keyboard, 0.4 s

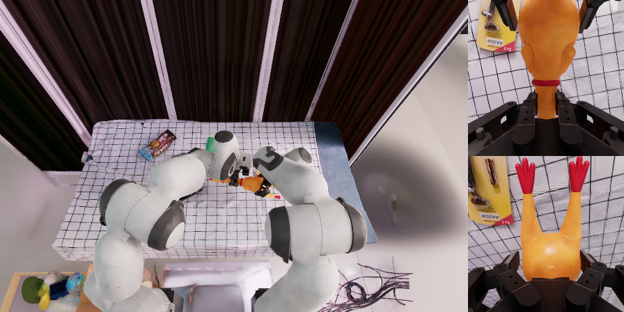R 142 1111 571, -43 90 8, -21 -1 -98, 82. L 41 1107 589, 17 99 -3, -16 0 -99, 21. Camera 1237, 2 84 55, 100 -3 0

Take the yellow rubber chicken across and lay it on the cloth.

R> a1 f1 s2 x56 L> x21
